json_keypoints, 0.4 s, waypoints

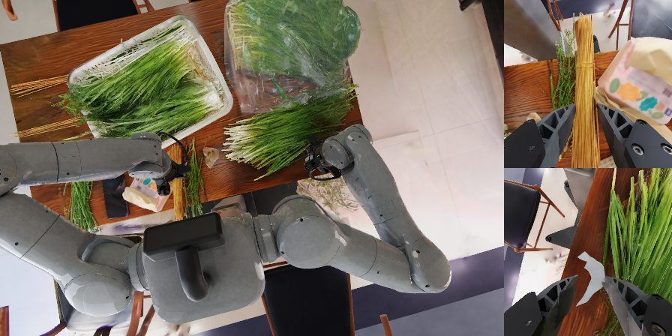R 134 -347 59, -6 13 -99, 94 34 -1, 43. L 181 122 64, -21 3 -98, 14 99 0, 31. Camera 131 -125 1019, 2 -1 -100, -23 -97 0
{"right": {"points": [140.6, -363.2, 177.4, 104.1, -358.1, 59.0, 163.5, -336.9, 58.4]}, "left": {"points": [206.5, 117.9, 181.6, 184.7, 147.0, 64.4, 177.4, 96.2, 64.4]}}

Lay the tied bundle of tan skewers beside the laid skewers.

{"right": {"points": [143.7, -362.2, 191.7, 128.2, -350.1, 72.9, 147.0, -343.1, 72.8]}, "left": {"points": [186.8, 119.2, 208.7, 163.1, 132.5, 91.4, 160.2, 112.7, 91.4]}}
